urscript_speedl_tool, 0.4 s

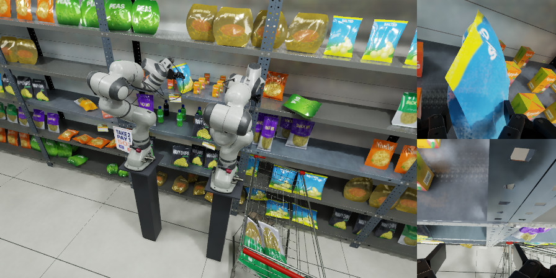R 324 619 1395, 14 87 47, 97 -2 -25, 88. L -180 546 1632, 61 44 66, 79 -38 -49, 66. Camera 1415, 4 56 83, 100 -6 0

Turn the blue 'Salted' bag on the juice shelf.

speedl(in_tool([0.000, 0.000, 0.000, 0.00, 0.00, 0.00]), a=5) # right
rq_move(0) # right
speedl(in_tool([0.013, 0.007, -0.009, 0.00, 0.00, 0.00]), a=5) # left
rq_move(65) # left
